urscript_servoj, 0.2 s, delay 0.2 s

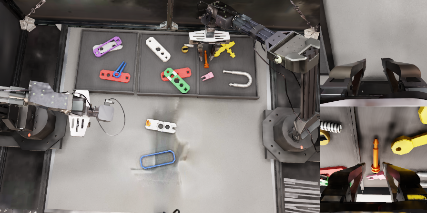R joints -50 35 -10 13 83 33, 290 -153 32, -41 -2 -91, 6 -100 -1, 29. L joints 2 -25 52 3 64 2, 12 274 100, 0 0 -100, -100 0 0, 26. Camera -164 10 1061, 23 1 -97, 5 -100 0
servoj([-0.8705, 0.6117, -0.1715, 0.2286, 1.4537, 0.5838]) # right
rq_move(111) # right
servoj([0.0340, -0.4328, 0.9065, 0.0538, 1.1244, 0.0326]) # left
rq_move(129) # left

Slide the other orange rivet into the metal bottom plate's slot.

servoj([-0.8740, 0.6250, -0.1588, 0.2310, 1.4345, 0.5749]) # right
rq_move(107) # right
rq_move(127) # left
